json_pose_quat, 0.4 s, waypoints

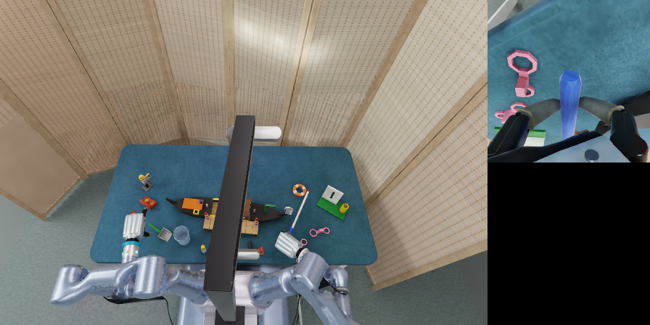R 221 -243 67, 40 -20 -89, 42 91 -2, 17, tips 3 78 130, 5 120 137, -7 87 84, -25 86 81, -44 91 80. L 274 377 172, 46 -27 -85, 89 20 42, 98, tips -1 38 136, -2 153 144, 11 83 87, 29 83 82, 48 89 80. Camera -164 -31 1333, 55 0 -83, 2 -100 2
{"right": {"position": [0.221, -0.243, 0.067], "rotation": [0.226, 0.208, 0.950, -0.058], "gripper": 0.017, "thumb": [0.003, 0.078, 0.130], "index": [0.005, 0.120, 0.137], "middle": [-0.007, 0.087, 0.084], "ring": [-0.025, 0.086, 0.081], "little": [-0.044, 0.091, 0.080]}, "left": {"position": [0.274, 0.377, 0.172], "rotation": [0.271, 0.630, 0.726, 0.052], "gripper": 0.098, "thumb": [-0.001, 0.038, 0.136], "index": [-0.002, 0.153, 0.144], "middle": [0.011, 0.083, 0.087], "ring": [0.029, 0.083, 0.082], "little": [0.048, 0.089, 0.080]}}

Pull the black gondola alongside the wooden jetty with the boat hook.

{"right": {"position": [0.217, -0.248, 0.031], "rotation": [0.223, 0.218, 0.948, -0.061], "gripper": 0.000, "index": [0.005, 0.120, 0.136]}}
